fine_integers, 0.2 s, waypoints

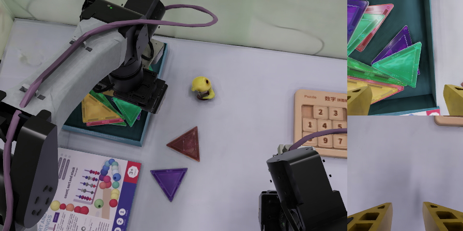R 183 -160 127, 34 3 -94, 9 -100 0, 30. L 366 114 66, -1 0 -100, -27 -96 0, 71. Camera 56 -2 817, 35 4 -94, 11 -99 0
18313,-16041,12696,-30807,-1435,-5363,2951,36575,11359,6593,-31082,4317,98,7104

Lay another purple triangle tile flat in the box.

18307,-16037,12683,-30815,-1420,-5343,3042,39737,13432,6889,-30256,8613,85,6996
